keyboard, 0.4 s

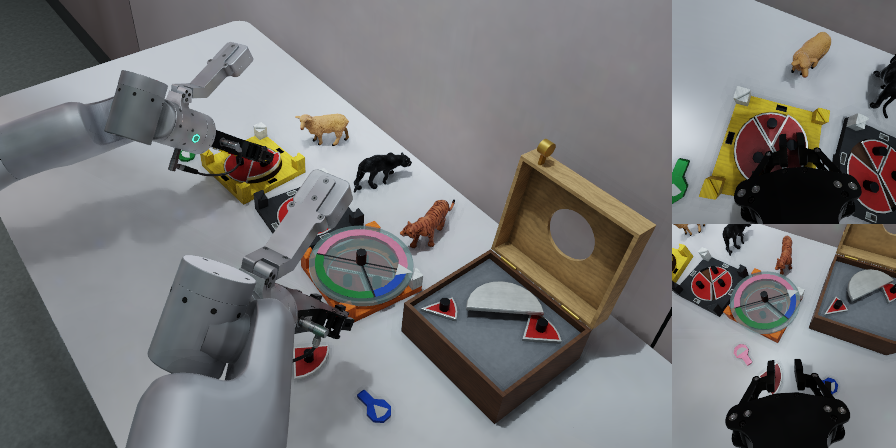R -14 598 475, 35 71 61, 87 0 -50, 23. L -119 679 840, 52 69 51, 80 -19 -56, 11. Camera 717, 0 70 71, 100 0 0

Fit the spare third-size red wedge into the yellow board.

L> d1 f4 s1 i2 j2 x11
